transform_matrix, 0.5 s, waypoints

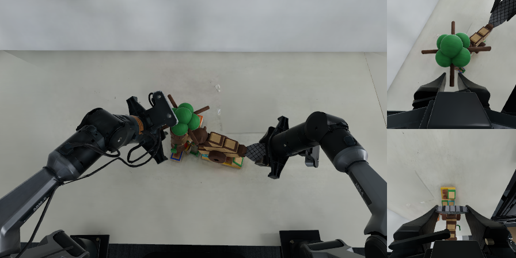R 254 -182 145, 10 36 -93, -96 27 0, 56. L 285 90 226, 40 -30 -87, -85 -47 -23, 24. Camera 2 2 849, 42 1 -91, 1 -100 0
right matrix: -0.251 -0.963 0.099 0.254 -0.894 0.269 0.358 -0.182 -0.372 0.002 -0.928 0.145; gripper: 0.056
left matrix: 0.335 -0.853 0.401 0.285 -0.831 -0.468 -0.301 0.090 0.444 -0.232 -0.865 0.226; gripper: 0.024

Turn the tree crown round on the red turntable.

right matrix: -0.241 -0.964 0.110 0.256 -0.892 0.264 0.366 -0.179 -0.382 -0.010 -0.924 0.149; gripper: 0.053
left matrix: 0.334 -0.854 0.399 0.285 -0.833 -0.466 -0.298 0.090 0.441 -0.232 -0.867 0.226; gripper: 0.023
